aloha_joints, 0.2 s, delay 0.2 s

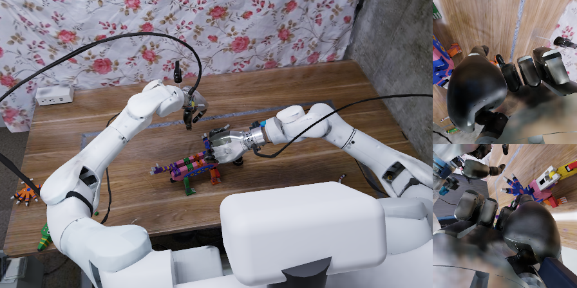R joints -19 -50 -44 -116 -104 48 -21, 490 31 178, 60 28 -75, 27 -95 -14, 3, tips 5 -165 232, 6 -175 234, 9 -149 145, 31 -152 139, 49 -153 126. L joints -2 41 62 -92 43 -14 -46, 628 82 162, 4 21 -98, 87 -49 -7, 22, tips -31 156 224, -31 187 222, -17 158 128, 3 162 122, 21 171 111. Camera -174 120 1060, 61 -9 -78, -15 -99 0
[-0.032, 0.718, 1.074, -1.606, 0.743, -0.248, -0.803, 0.23, -0.031, 0.156, 0.224, -0.031, 0.187, 0.222, -0.017, 0.158, 0.128, 0.003, 0.162, 0.122, 0.021, 0.171, 0.111, -0.325, -0.868, -0.766, -2.032, -1.809, 0.840, -0.365, 0.03, 0.005, -0.165, 0.232, 0.006, -0.175, 0.234, 0.009, -0.149, 0.145, 0.031, -0.152, 0.139, 0.049, -0.153, 0.126]

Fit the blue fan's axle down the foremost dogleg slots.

[-0.032, 0.718, 1.074, -1.606, 0.743, -0.248, -0.803, 0.23, -0.031, 0.156, 0.224, -0.031, 0.187, 0.222, -0.017, 0.158, 0.128, 0.003, 0.162, 0.122, 0.021, 0.171, 0.111, -0.268, -0.813, -0.795, -2.064, -1.789, 0.948, -0.240, 0.00, 0.005, -0.164, 0.233, 0.006, -0.175, 0.234, 0.009, -0.149, 0.145, 0.031, -0.152, 0.139, 0.049, -0.153, 0.126]
